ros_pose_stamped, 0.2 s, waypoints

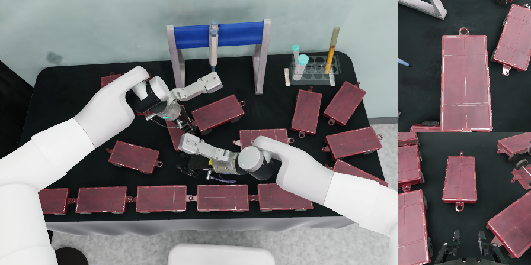R 396 119 73, 19 79 -58, 97 -23 0, 30. L 510 101 89, 15 -30 -94, -90 -44 0, 17. Camera 142 2 886, 39 8 -92, 5 -100 -7
right_pose: {position: {x: 0.3958, y: 0.1193, z: 0.0730}, orientation: {x: -0.696, y: -0.552, z: -0.362, w: 0.284}}
right_gripper: {position: 0.0302}
left_pose: {position: {x: 0.5103, y: 0.1006, z: 0.0889}, orientation: {x: 0.837, y: -0.520, z: 0.147, w: 0.089}}
left_gripper: {position: 0.0169}

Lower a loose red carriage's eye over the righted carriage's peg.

right_pose: {position: {x: 0.3957, y: 0.1322, z: 0.0728}, orientation: {x: -0.696, y: -0.550, z: -0.362, w: 0.285}}
right_gripper: {position: 0.0313}
left_pose: {position: {x: 0.4993, y: 0.1353, z: 0.0900}, orientation: {x: 0.833, y: -0.526, z: 0.146, w: 0.091}}
left_gripper: {position: 0.0000}
